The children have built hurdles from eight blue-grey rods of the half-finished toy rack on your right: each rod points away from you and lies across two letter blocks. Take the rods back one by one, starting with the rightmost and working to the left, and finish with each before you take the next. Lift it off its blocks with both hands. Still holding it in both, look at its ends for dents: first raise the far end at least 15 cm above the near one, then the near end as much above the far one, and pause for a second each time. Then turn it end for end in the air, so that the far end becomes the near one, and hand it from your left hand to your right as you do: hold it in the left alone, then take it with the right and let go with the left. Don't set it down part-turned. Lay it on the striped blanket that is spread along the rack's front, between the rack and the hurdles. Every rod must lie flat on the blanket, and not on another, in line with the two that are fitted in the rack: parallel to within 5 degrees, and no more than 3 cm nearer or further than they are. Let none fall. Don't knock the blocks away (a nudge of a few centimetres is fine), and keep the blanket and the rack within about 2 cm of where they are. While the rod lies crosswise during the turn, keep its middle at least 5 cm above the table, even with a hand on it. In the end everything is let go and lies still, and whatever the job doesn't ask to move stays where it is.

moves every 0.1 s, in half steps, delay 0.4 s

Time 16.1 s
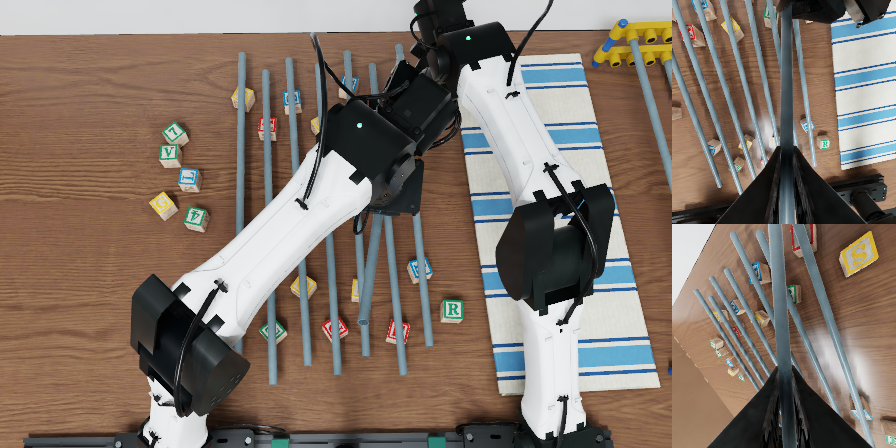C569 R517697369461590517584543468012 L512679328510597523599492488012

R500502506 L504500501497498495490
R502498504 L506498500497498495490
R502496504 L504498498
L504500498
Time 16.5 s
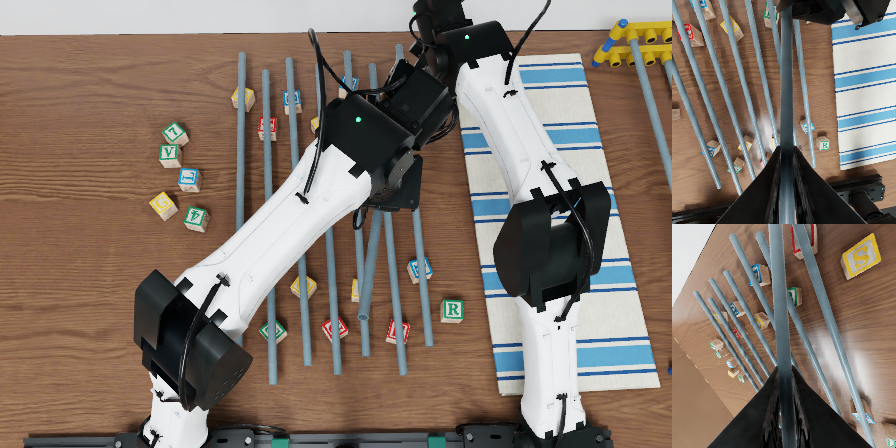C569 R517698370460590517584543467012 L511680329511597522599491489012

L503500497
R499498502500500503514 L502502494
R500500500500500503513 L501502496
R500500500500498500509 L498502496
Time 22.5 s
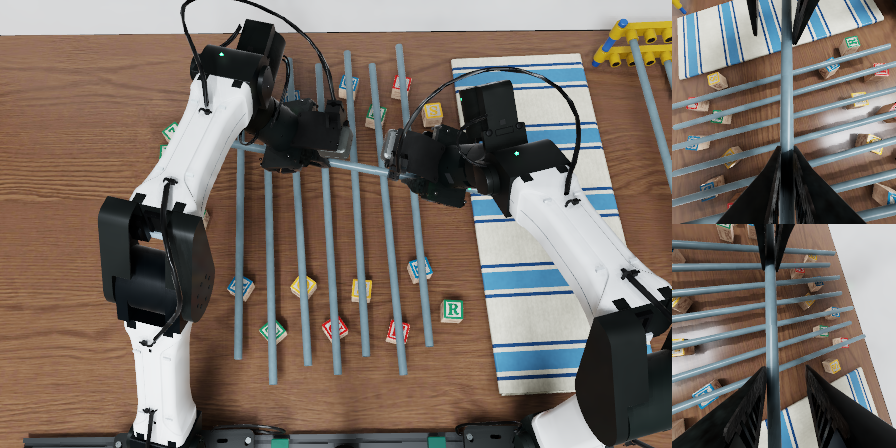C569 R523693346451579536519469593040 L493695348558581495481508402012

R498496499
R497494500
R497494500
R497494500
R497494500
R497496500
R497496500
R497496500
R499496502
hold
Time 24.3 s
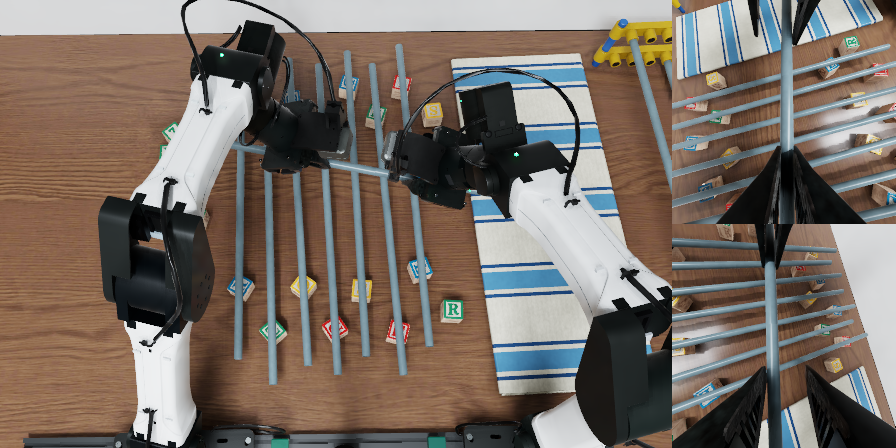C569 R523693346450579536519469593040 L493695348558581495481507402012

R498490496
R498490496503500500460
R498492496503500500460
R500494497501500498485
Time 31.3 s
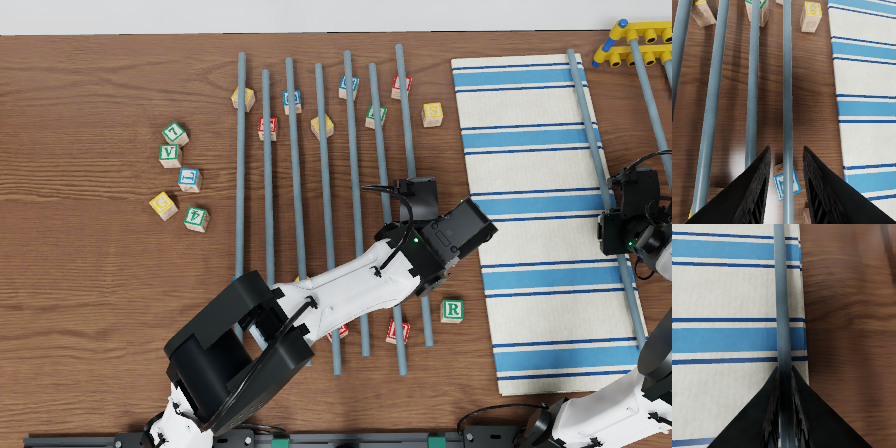C569 R610724340501582558599493509012 L528712329509582556599486506031

R504504498 L502498504
L503498503
hold
hold
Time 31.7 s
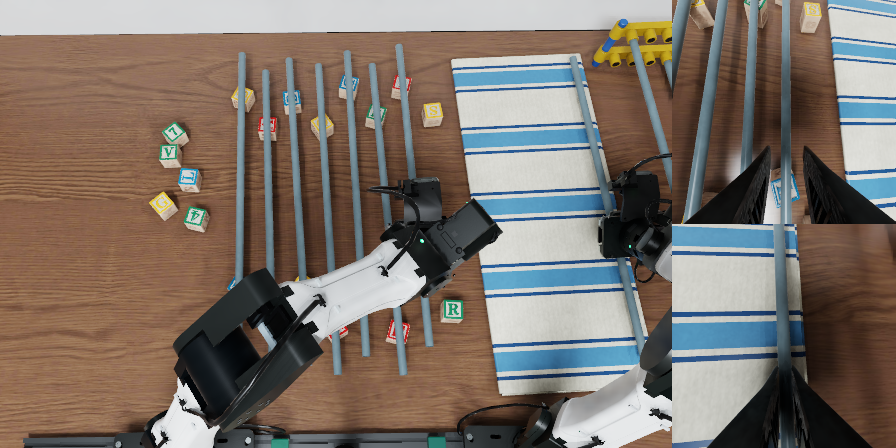C569 R612726338503583556600493506012 L529713330507581558599488506031

hold
hold
hold
R500500500500500500514
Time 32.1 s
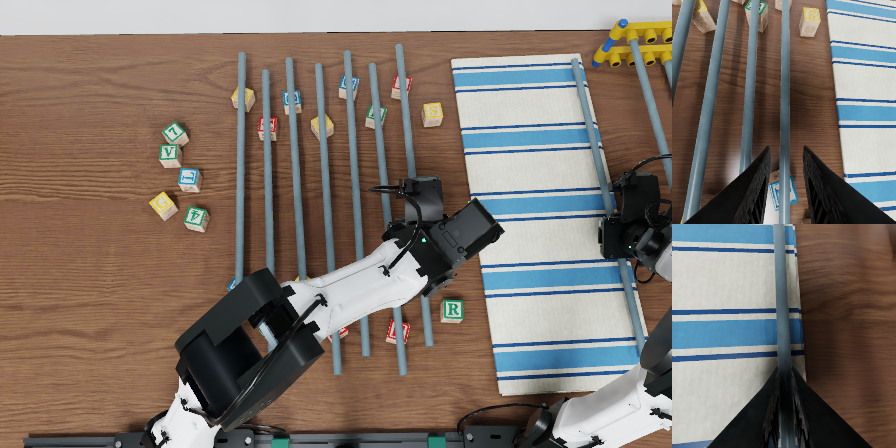C569 R612727338503583555600492506012 L529713330506581559599488506031

R500500500500500500506
hold
hold
hold
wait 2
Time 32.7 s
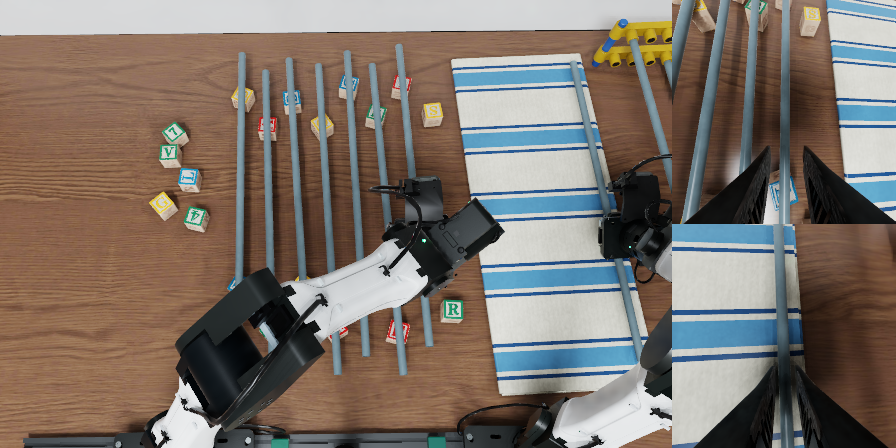C569 R612727338503583555599492506018 L529713330506581559599488506031

R502488504503500500500
R505476507505500497500
R508454512511500493500
R510430516516500490500
R492410525516500493500
R472400529511500496500
R475418529508500499500
R460422547509500502500
R449428551506500508500
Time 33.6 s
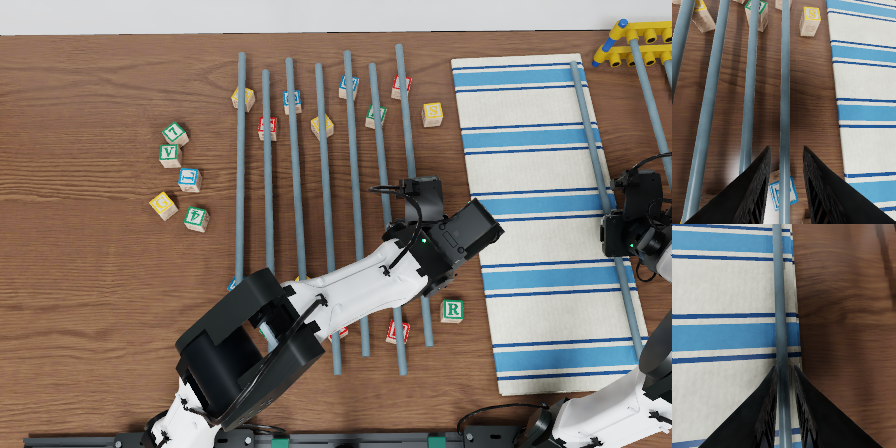C569 R612722339505581558599490506018 L529713330506581559599488506031

R433428556504500511500
R431428559507502514513
R430430561505504515513
R428438557503504518507
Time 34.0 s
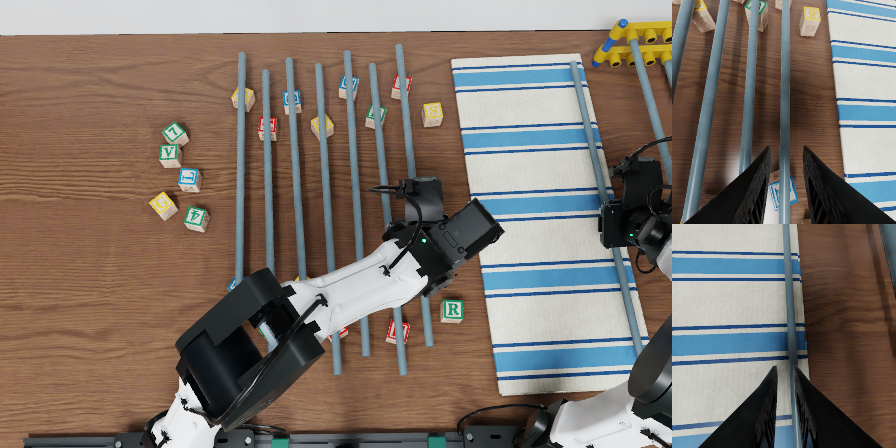C569 R605716341500584555600495507018 L529713330506581559599488506031

R425446557502504520500
R421458556500504521500
R416470552498502524500
R413474549496502526500
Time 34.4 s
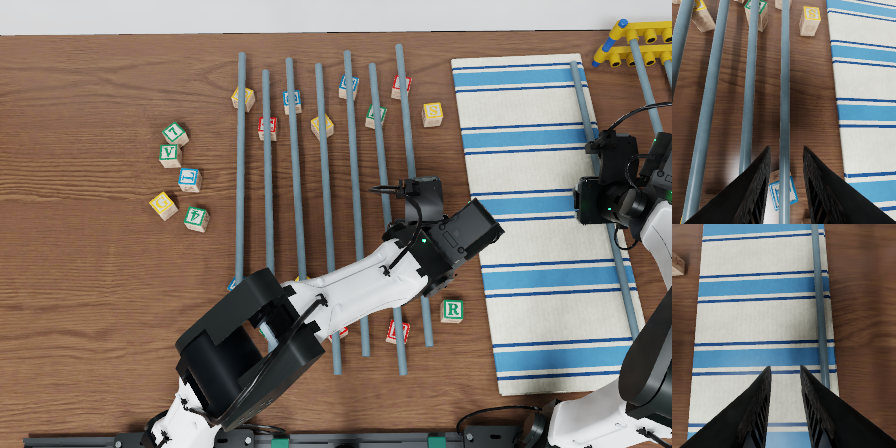C569 R593710348492585553600504508030 L529713330506581558599488506031

R410474550496500526500
R409472551496500526500
R405474550495500527500
R405476550497500529500
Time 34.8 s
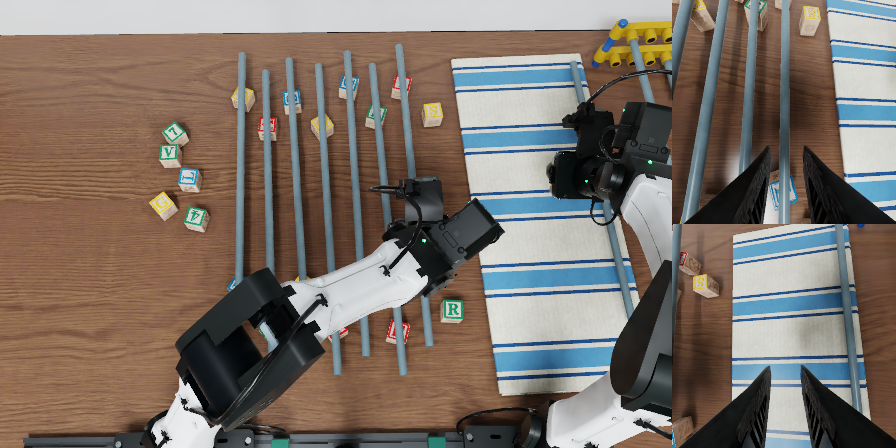C569 R582707354485585550599514506031 L529713330506581558599488506031

R404478547497500529500
R404482544495500527500
R401484542495500527500
R401486542495498527500
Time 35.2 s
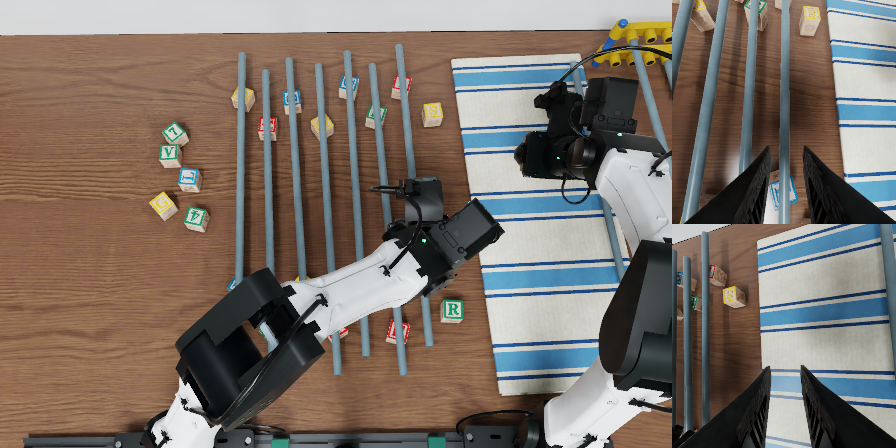C569 R569707361475585546597525506031 L529713330506581558599488506031

R400490540494498526500
R404492539495498525500
R408494534496500523500
R428490525497500519500
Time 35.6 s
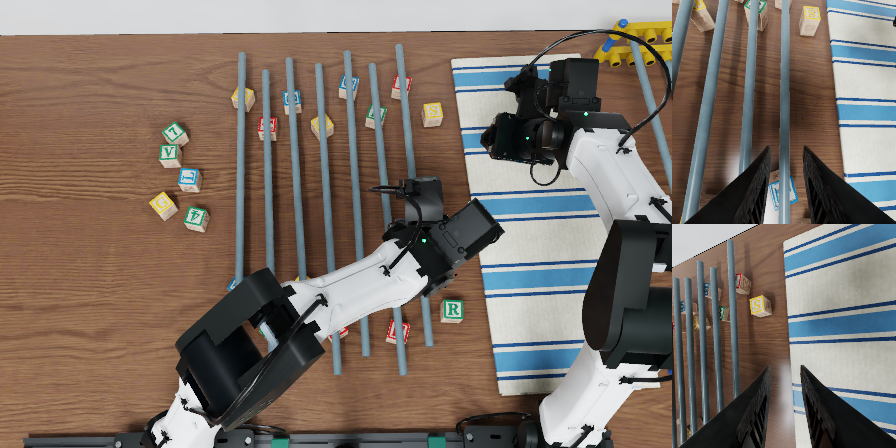C569 R555708367466584543593536504031 L529713330506581558599488506031

R440490525501500514500
R445488524504498511500
R448490524502498510500
R450492518501496508500
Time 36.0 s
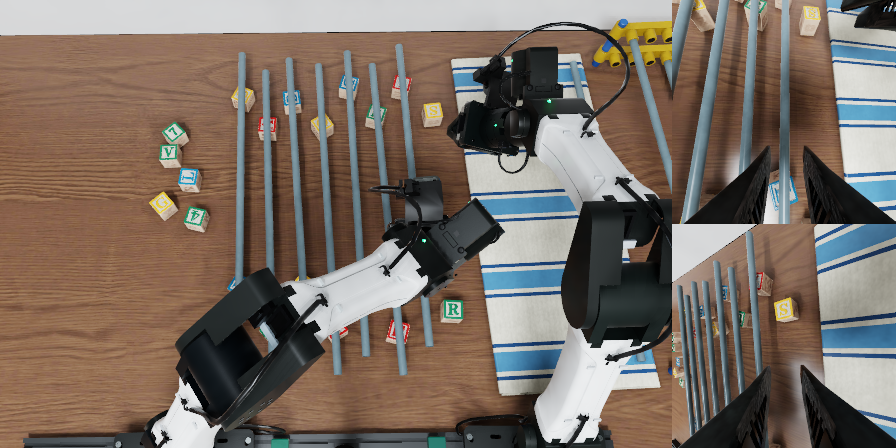C569 R543711371458582539590544502031 L529713330506581558599488506031

R456490518503498508500
R462488517505498507500
R467486514505496507500
R470490511503496505500
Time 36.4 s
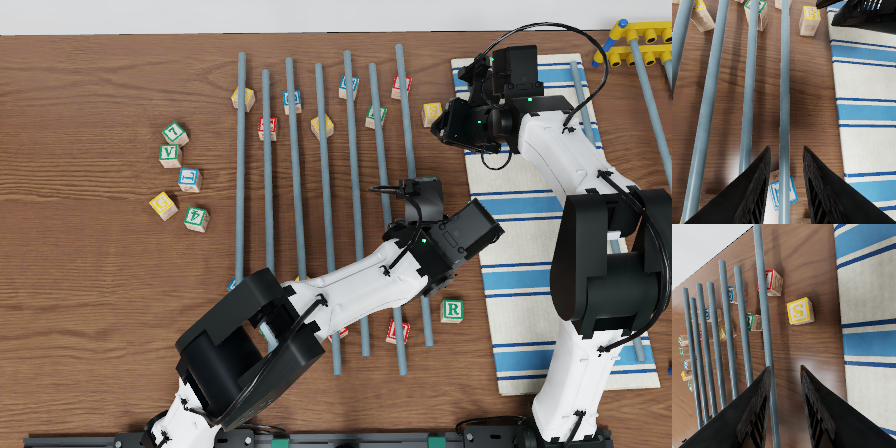C569 R538712373456581538588547501031 L529713330506581558599488506031

R470490514505496504500
R466492513505496504500
R468492512505496504500
R474490512505496504500
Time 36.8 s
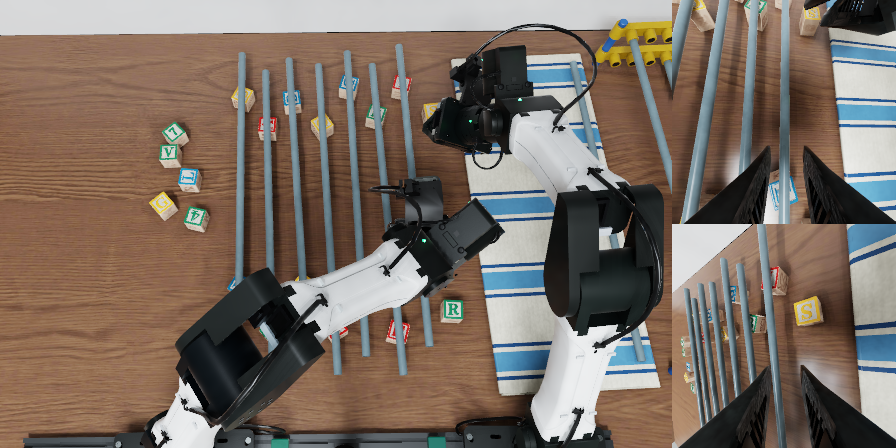C569 R536713373456581539588548500031 L529713330506581558599488506031

R478486510505496504500
R480484512506496502500
R480484512506496502500
R481484510
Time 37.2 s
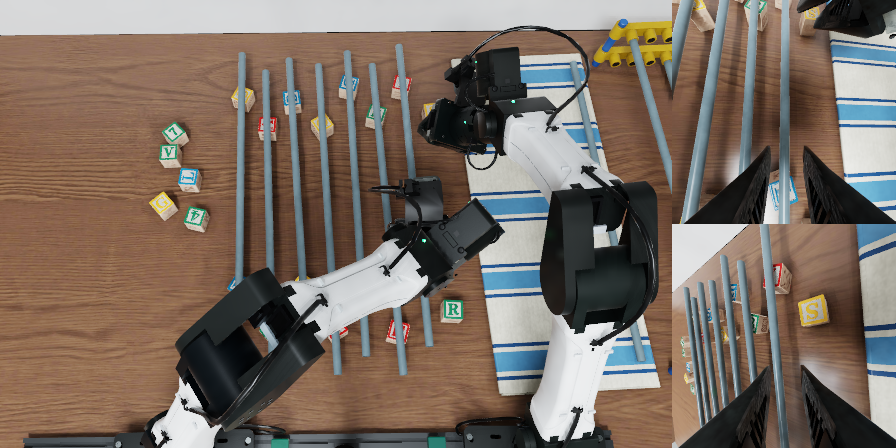C569 R534715374455581538587549501031 L529713330506581558599488506031

R482486508
R489490507
R493494505
R496498502
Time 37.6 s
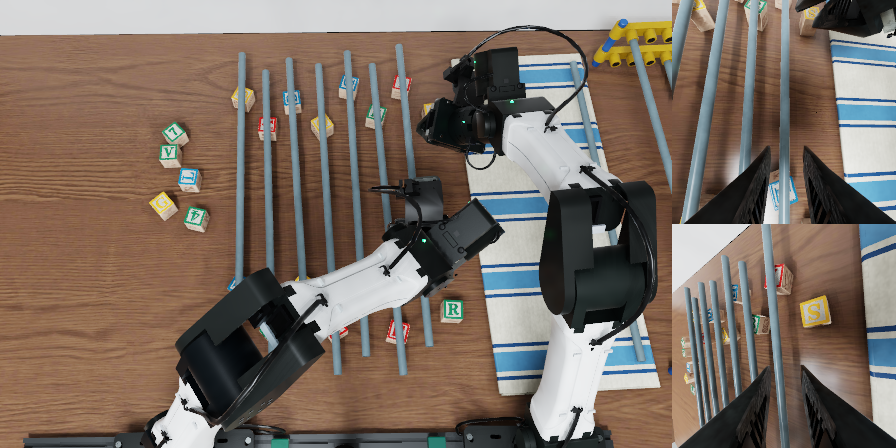C569 R533714374454580539587549502031 L529713330506581558599488506031

hold
hold
hold
hold
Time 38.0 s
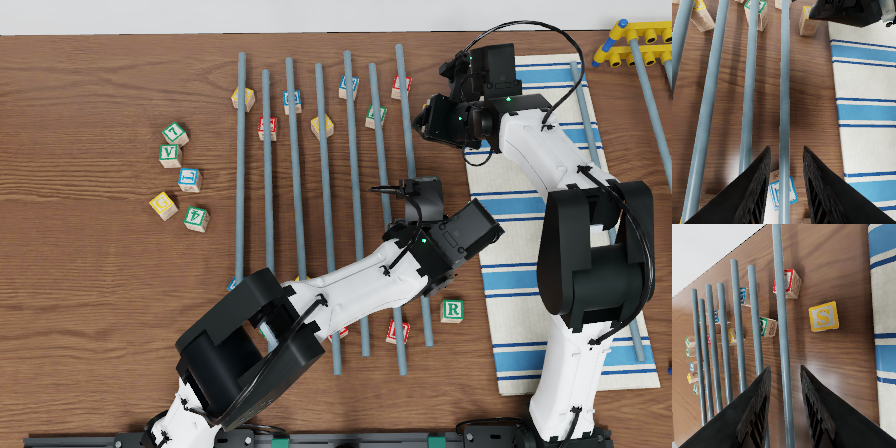C569 R532713375454579540587549503031 L529713330506581558599488506031

hold
R499504502 L499502502
R497508503 L499506504
R491516508 L497514510
R484520513 L495522515
R480526514 L492530519
R483526514 L489532519
R488524514 L487530518
R495516512 L483522517
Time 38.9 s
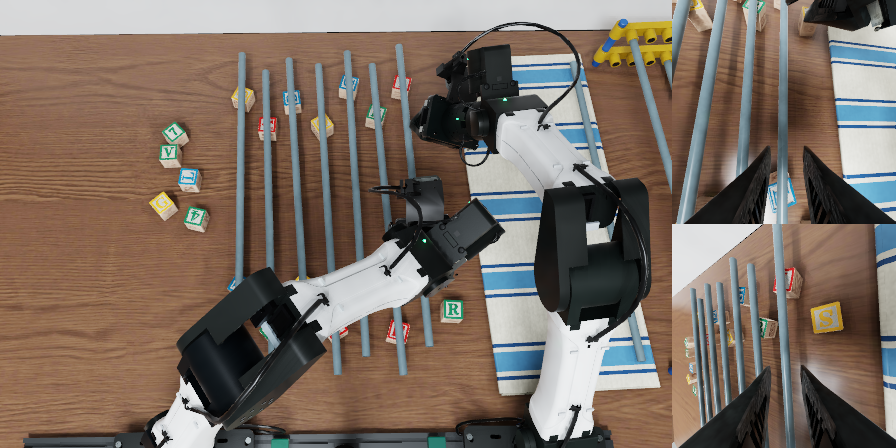C569 R530715376453579540587550504031 L530714331508580559599486506031

R495510512 L482518518
R495510512 L484518518
R497510513 L484520518
R498514511 L484520518
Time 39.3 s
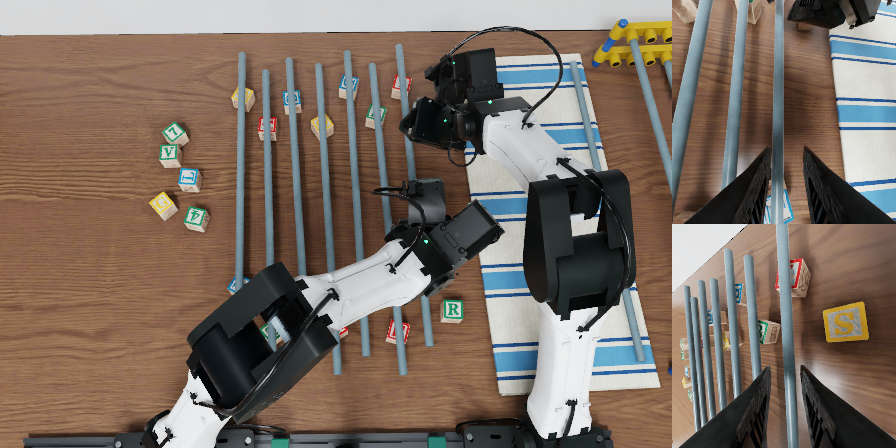C569 R527720378452579539586550504031 L531718332508581559599486506031

R503510508 L486514517
R503508508 L487510515
R502508510 L489510517
R503506508 L489506517
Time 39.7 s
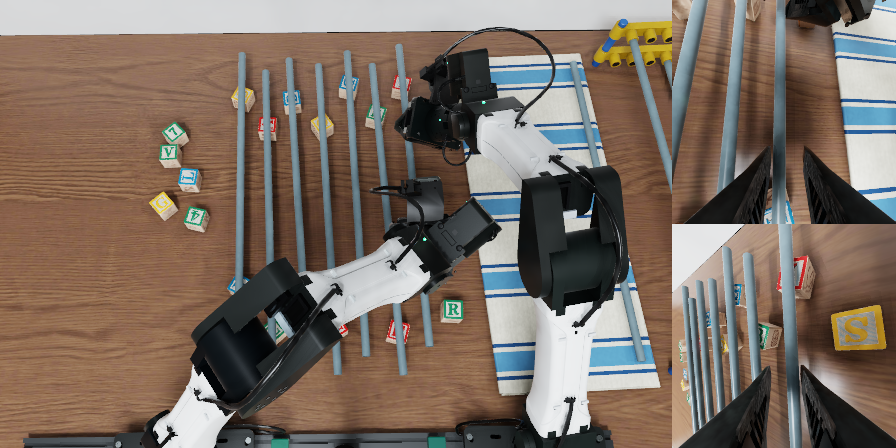C569 R525721379452578539586551504031 L531720333508581558599486506031

R505506504 L487504515
R507502504498504496500 L489502517
R507502504500504494500 L490500515
R507502504500504494500 L490500515
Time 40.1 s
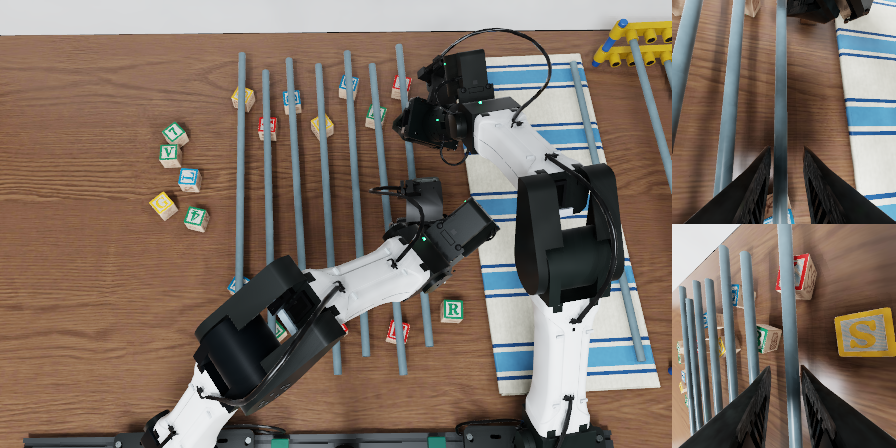C569 R524723380451578539586551504031 L531722334508581558599487505031

R509504502500504494500 L492500512
R507504501 L496498507
R506504500
R503502500
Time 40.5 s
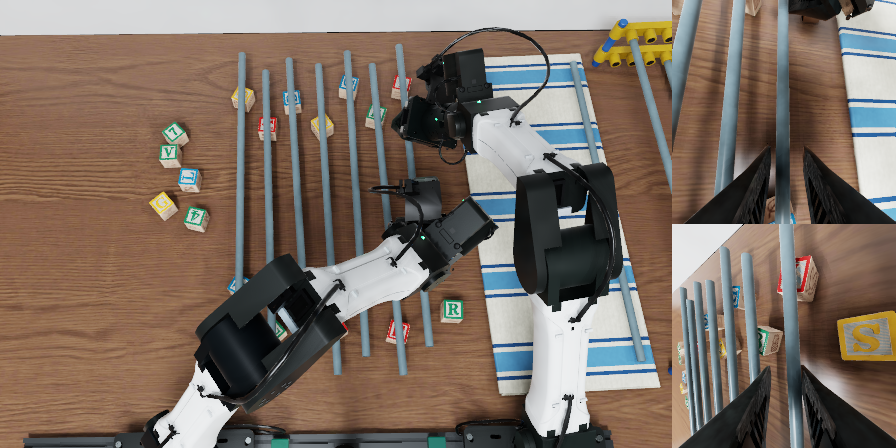C569 R524722381452578539586551504031 L530722335507581558599487506031

hold
hold
hold
hold
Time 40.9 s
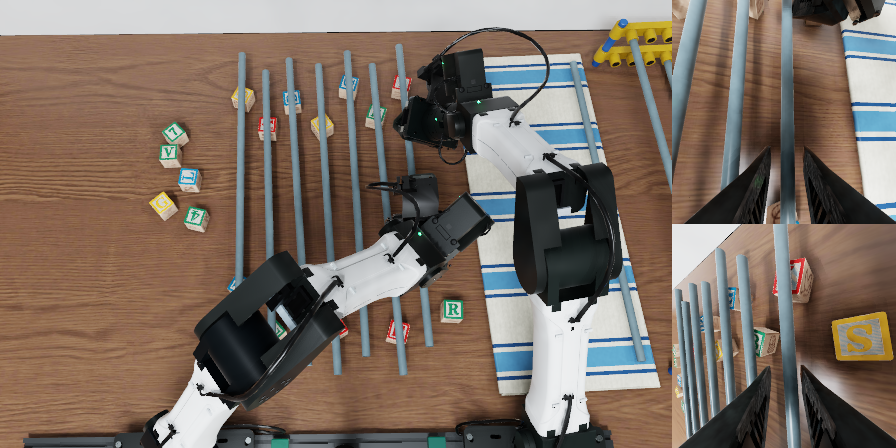C569 R525723381454579540587549503031 L529722335507581558599488505031

R500500500499500502469 L500500500500500500469
R500500500499500502469 L500500500500500500469
R500498500499500502489 L500500500500500500489
R498498499499500502488 L501500498500500500489
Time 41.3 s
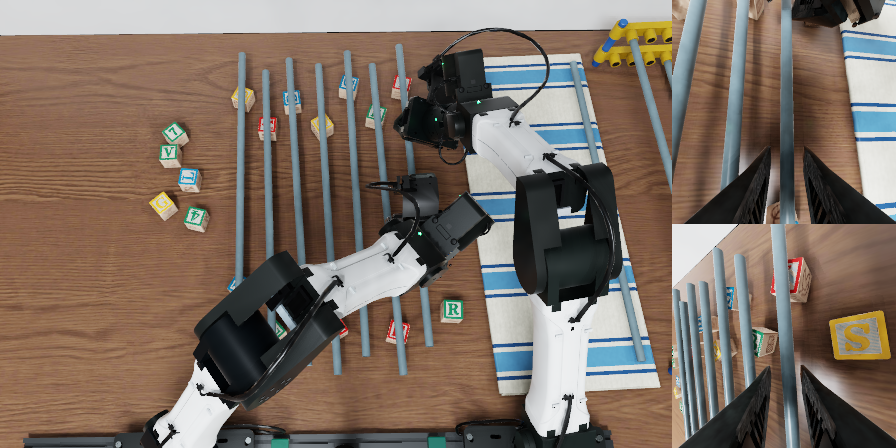C569 R525723381454579540587549503031 L529722335507581558599488505031

R498498499500500503488 L501500498500500500489
hold
hold
R498488499 L503488497
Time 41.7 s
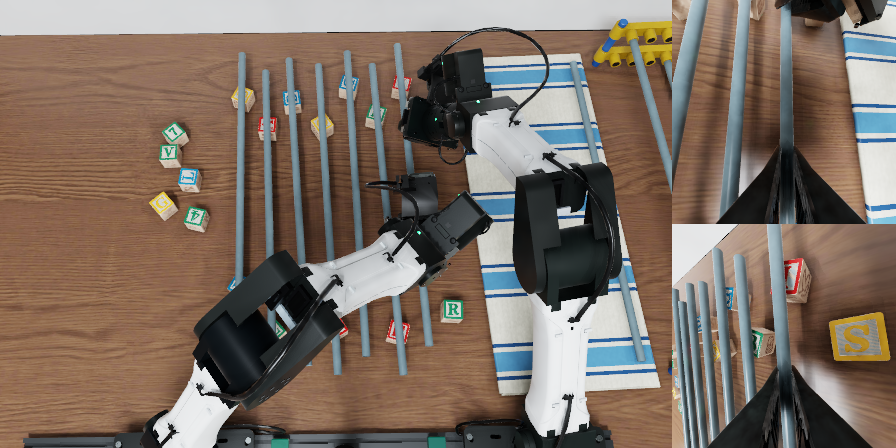C569 R525723381454580540587549503012 L529722336507581558599488506012

R500476497 L503478497
R495442496504500501490 L498452496503502500490
R492410494509500502490 L495426493508502499490
R485366490521502503490 L483402489521504500490
R478324486534504503490 L474382488535504499490
R479356485530504502490 L472406492531502500490
R474368472530504505490 L469418481531504503490
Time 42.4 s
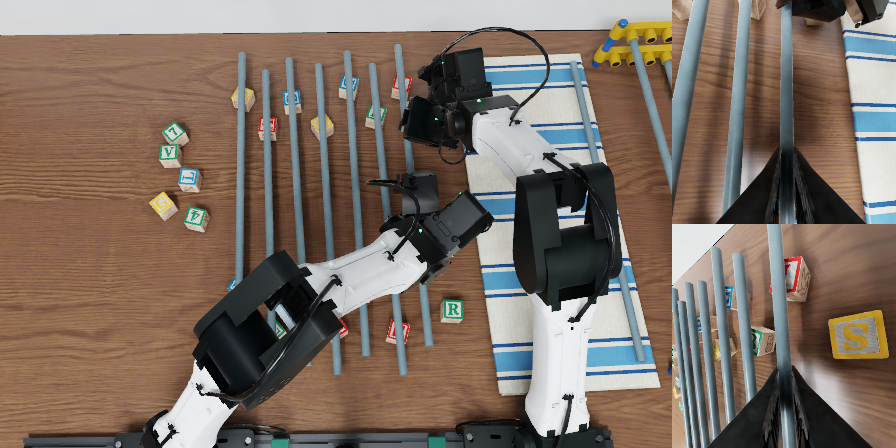C569 R525722380455581538587549502012 L529720335506583556599488506012

R473382461530506505490 L464430474531506503490
R473394458526506504490 L464438469527506502490
R479402463523504504490 L471440475524504502490
R485426471519504503490 L480454480519504503490
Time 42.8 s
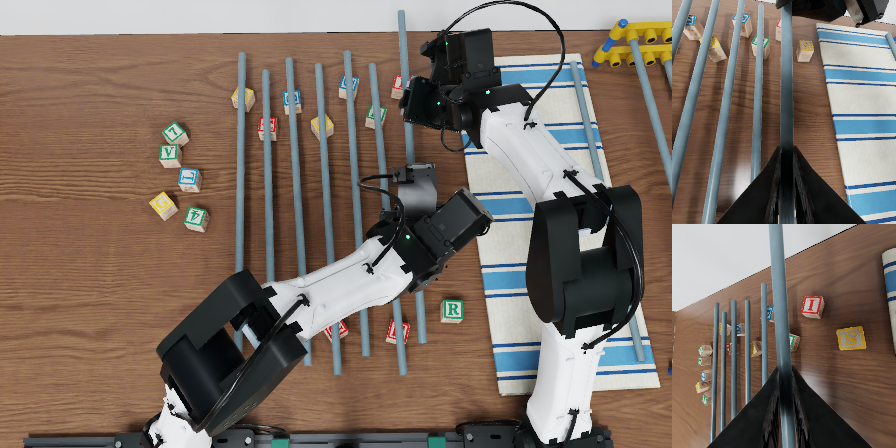C569 R523701380455573552588548508012 L526706335508572569599487502012

R488448471513504503490 L483470480514504502490
R488458474509504502490 L486474480511504502490
R490460475509502502490 L487474481510504501490
R493464478507502504490 L490476484509502502490
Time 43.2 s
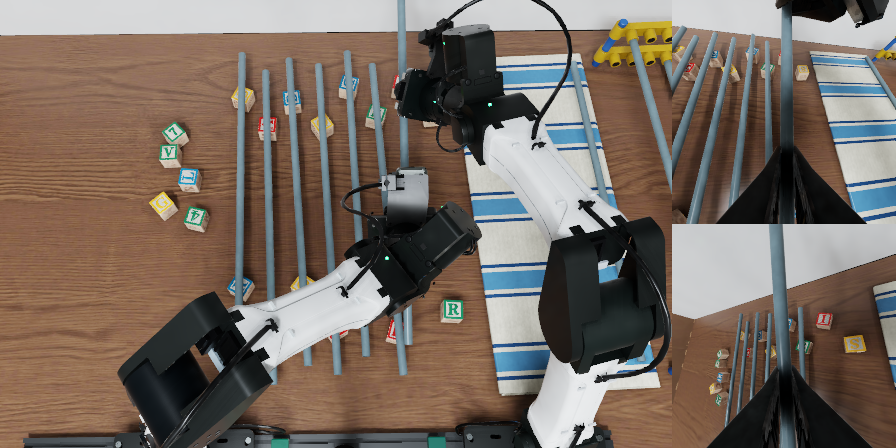C569 R520687377456566561588547513012 L522698333509563577599488498012

R494466476507502504490 L492478482509504502490
R492466475507502504490 L492478482509504502490
R492464475509502502490 L489478482509504502490
R490462475509502502490 L489476482509502502490
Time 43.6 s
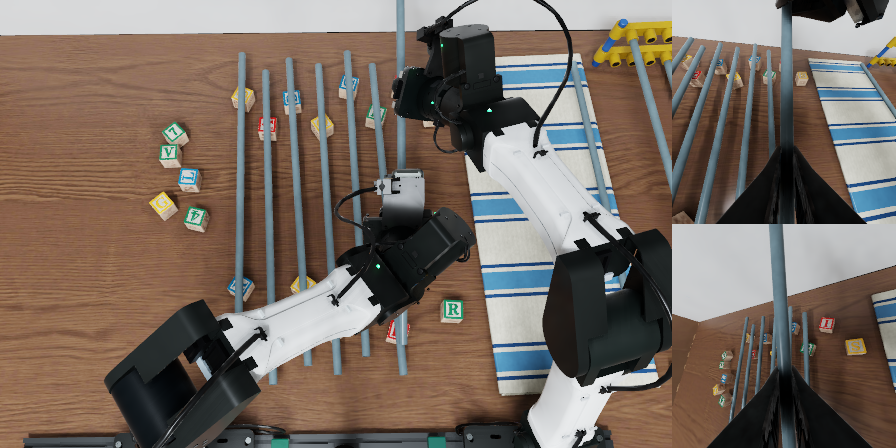C569 R519684376457564564588546514012 L521697333510560579599487497012

R491468477506502502490 L492480482509502502490
R493474478 L493484484506502502490
R494480479 L493486484
R494480479 L493486484
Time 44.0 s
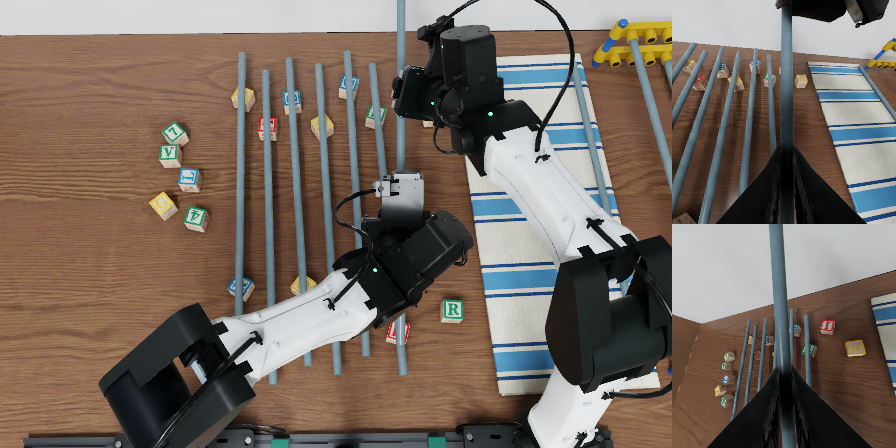C569 R519682376457562566588546515012 L520695332510558581599488496012

R494480479 L493486484
R495482485 L495488488
R497490492 L498494493
R498500496
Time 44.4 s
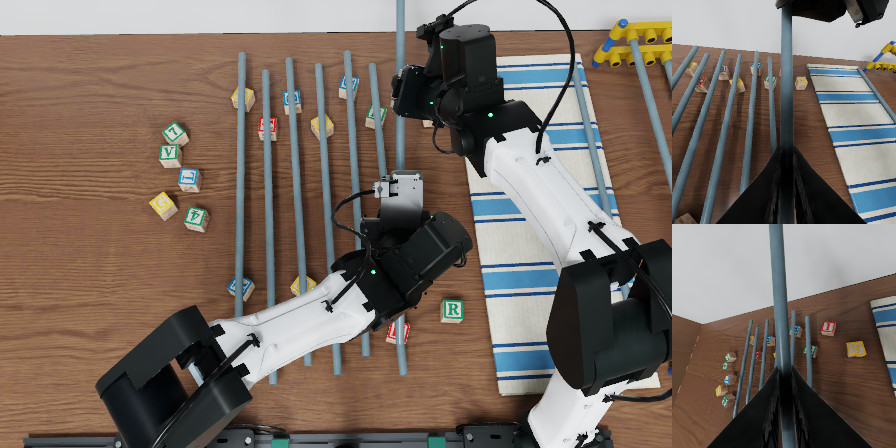C569 R519681375457561566588546515012 L520695332510558581599488496012

R498504496
R500504497
hold
hold
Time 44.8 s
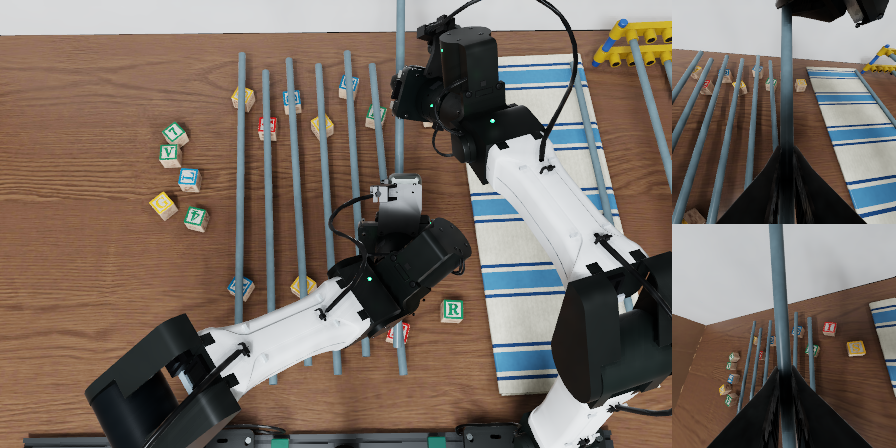C569 R518678373457560568588546515012 L519693331510556582599488496012

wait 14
R497504500497500500490 L500498500496502499490
R497506500494500500490 L498496499493502499490
R497514503485502503490 L495490496484504500490
R498518509477504502490 L496484499477504499490
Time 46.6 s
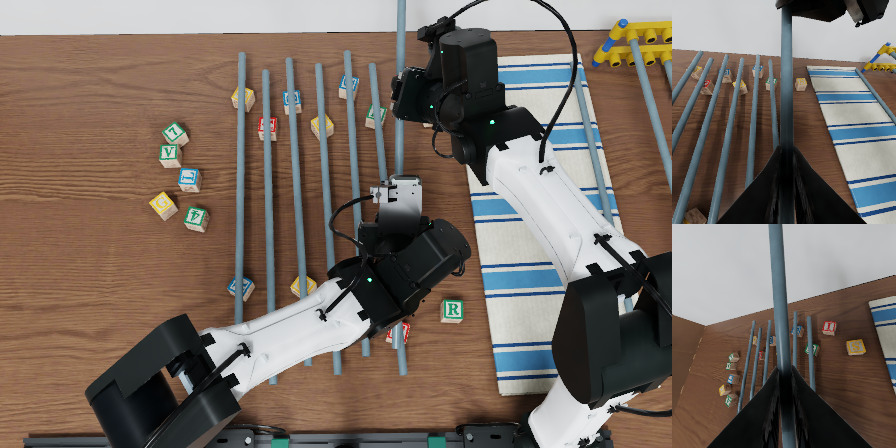C569 R518678373457560568588546515012 L519693330510556582599489495012

R493522518471504504490 L493474505469504497490
R490528523466504505490 L494472508461506496490
R489534525464504509490 L494470510457506495490
R490534523464504509490 L494468513457506492490
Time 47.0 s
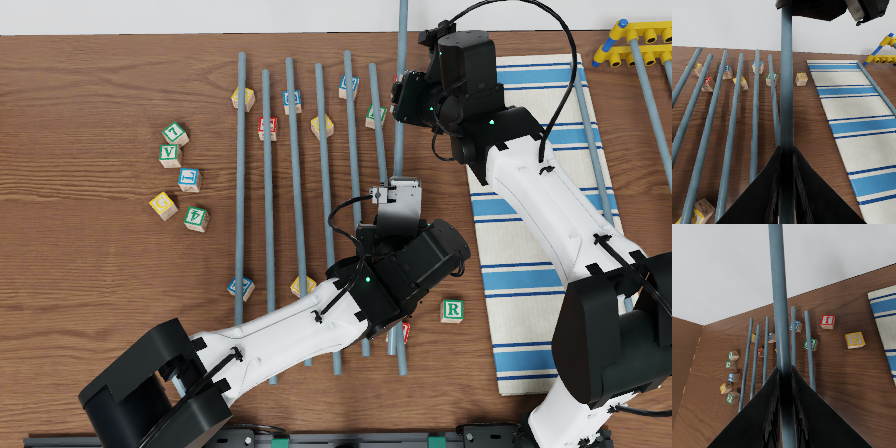C569 R519681371459566563588547508012 L518692327510563577599492493012

R493534523464506509490 L499470517458506491490
R498538524464506509490 L500474521455504491490
R499542523462508507490 L503476524455504491490
R499542520464508509490 L503478524455504491490
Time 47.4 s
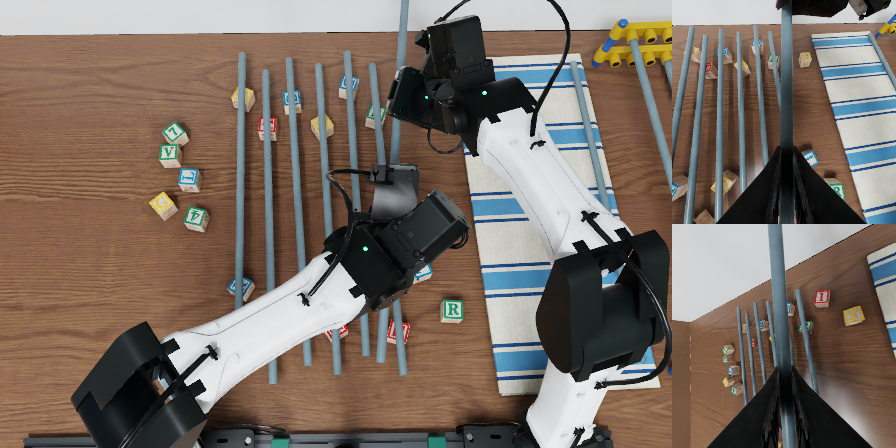C569 R518686370461579548587548492012 L515687325510579560599495491012

R499536520469508508490 L505484525461502490490
R502534520472508508490 L506486526464500490490
R502526523482506506490 L509492526475498489490
R502520525489504507490 L510500525481496489490
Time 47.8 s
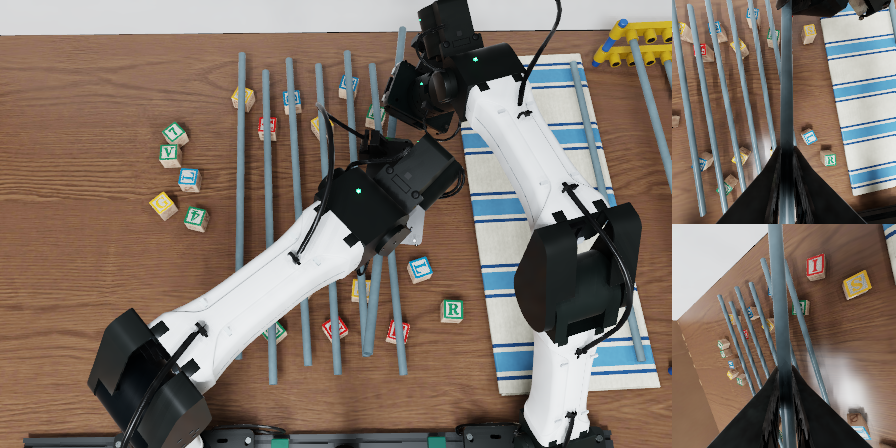C569 R517692369461588528586546476012 L512681325510592538599494488012

R502514525496502505490 L514504520489494488490
R500512524 L514506517492492488490
R502512523 L515508516493492489490
R502512523 L515508513493492489490
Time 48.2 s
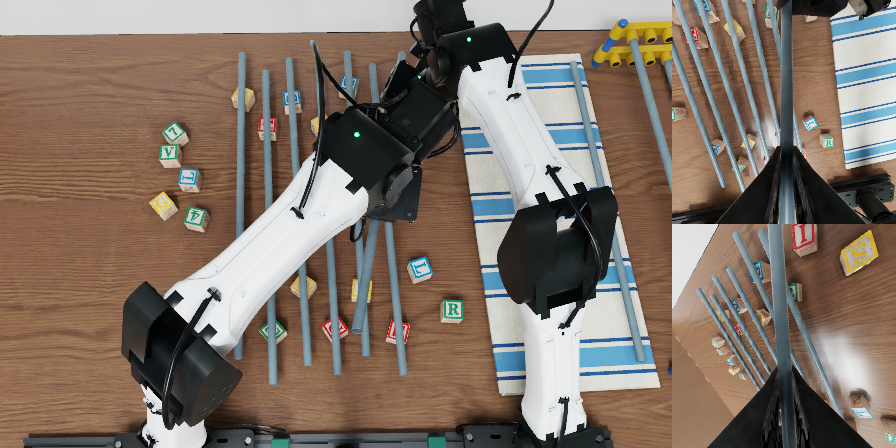C569 R517696368460590517584543467012 L511679326509597524599494486012

R502512523 L514508515493490489490
R500510516 L513506509493492489490
R501504511 L515502505495492490490
R501496508 L513496500498492490490
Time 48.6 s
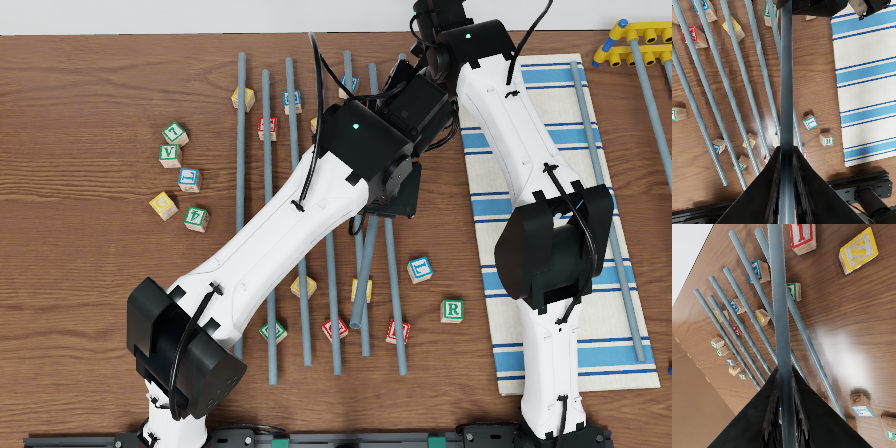C569 R517696369460590516584543466012 L511678327509597523599494485012

R499494507 L508496499498494493490
R496496505 L504496498498494496490
R495498503
R496498502
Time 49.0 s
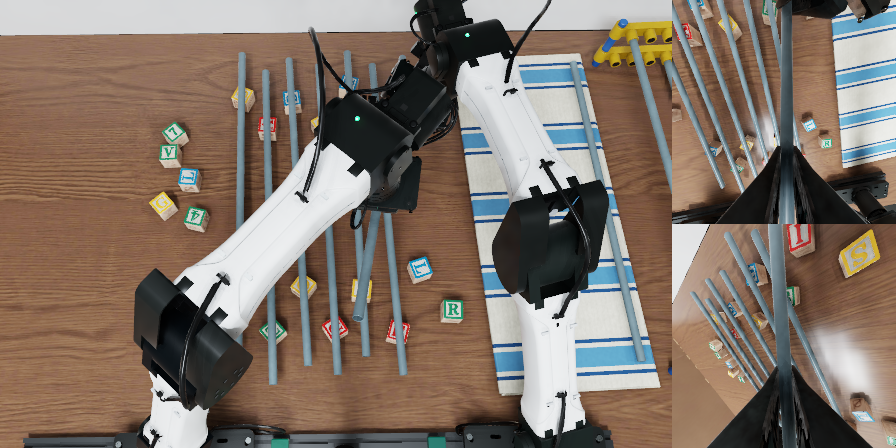C569 R518698370460590516584543466012 L512680329511597521599491487012

hold
hold
R500500500500502500514
R500502500500502500513
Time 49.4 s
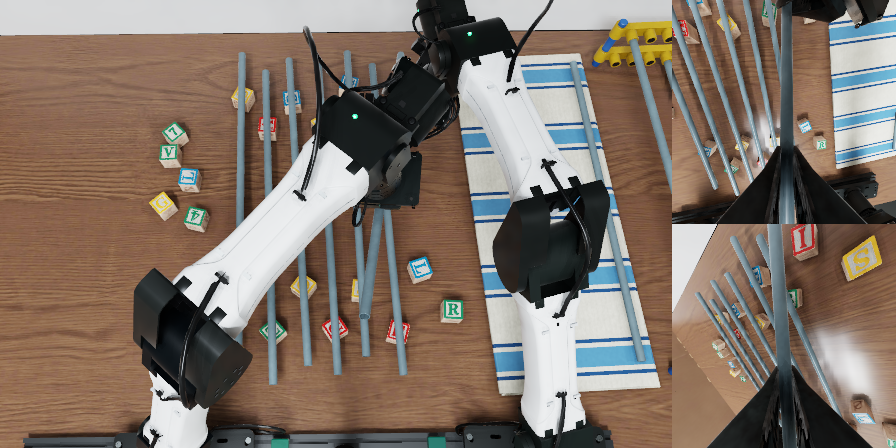C569 R517697371459590516583544467012 L512679329513597521599489490012

R501502498500500500510 L497502497
R507504498502494494500 L492504501502508507490
R507506498504492493500 L492504501502508507490
R507504498505492494500 L492504501502508507490
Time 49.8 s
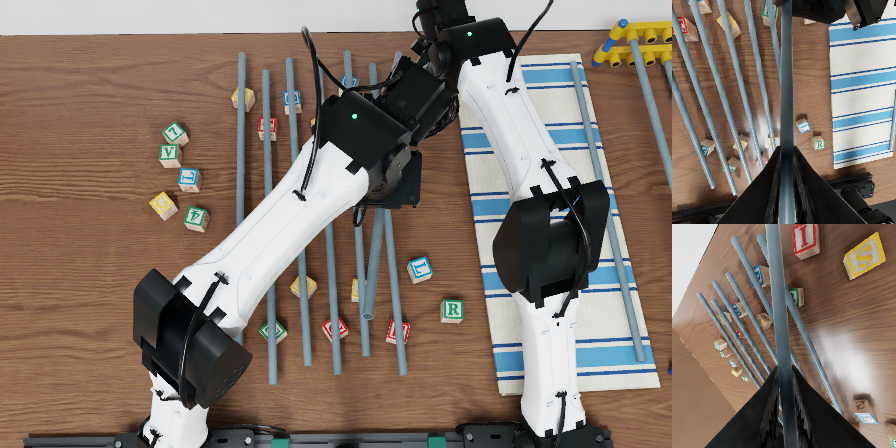C569 R516697371457589516581546463024 L513679329515597520599486494012

R511494496504492493516 L492504501502508507490
R515484495502494494516 L493504502503506505490
R525460490506490492507 L492504501503502505490
R532442490514484493500 L490504502
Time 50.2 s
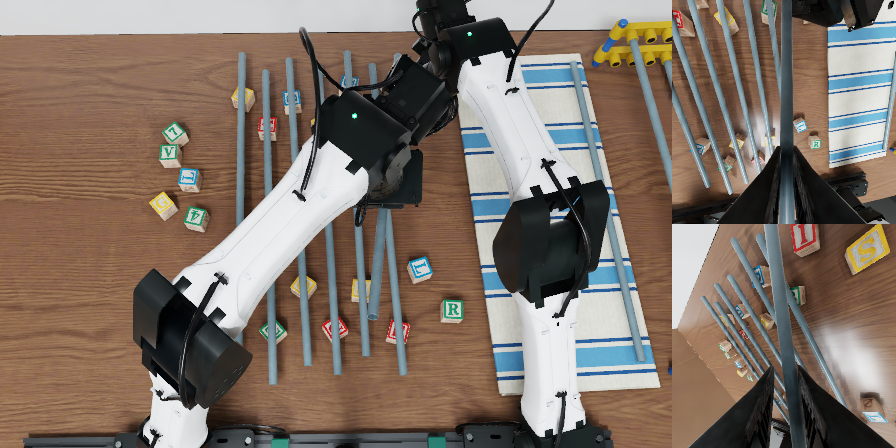C569 R516697371457589516581546463024 L513679329515597520599486493012

R539430488523474491500 L483508501505510504490
R544418485532464490500 L477512502506520505490
R552408482538460490500 L466508500510532506490
R553408475539456488500 L464494499514540502490
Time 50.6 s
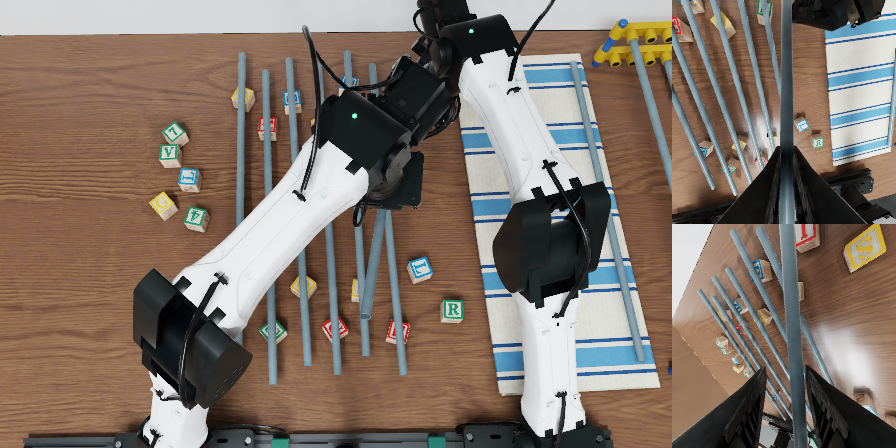C569 R517695368458590513583544467040 L513679329515597520598487489012

R551430465534454487500 L458484503518544497490
R549452461531454485500 L456482505522548495490
R548468459529454485500 L456488505521550494490
R545470462530454486500 L458494503520552496490
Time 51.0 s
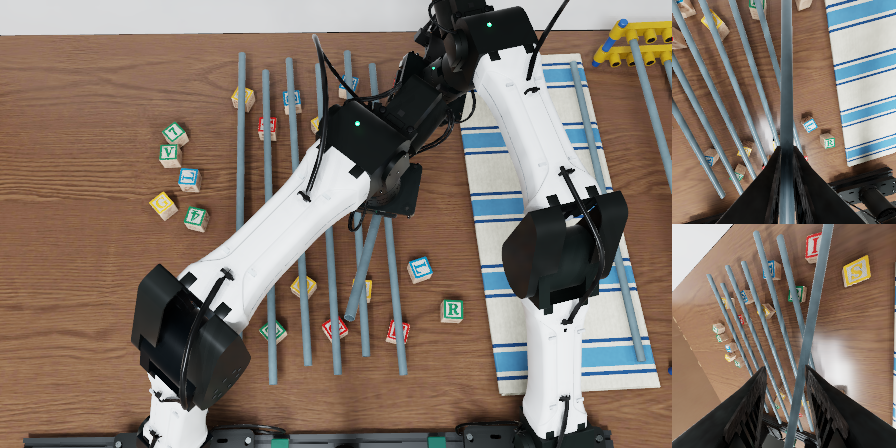C569 R521685367457588519589545490040 L511685329514597520596491474012

R542470463532456488500 L461496506520552496490
R538472462532456488500 L465496507519554493490
R535476462530458489500 L469494508521554491490
R532480462529458488500 L471494509520556488490
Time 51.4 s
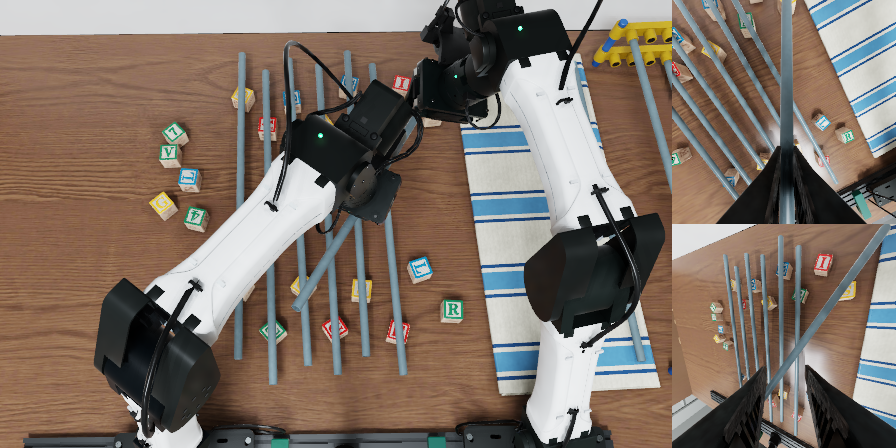C569 R526680361457588520590540517040 L505687331522594525587493451012

R531486461529458488500 L474494509519556487490
R528490461529458488500 L475494510517556486490
R525492461529458488500 L480492512519556484490
R524494463529458488500 L484494513519558484490
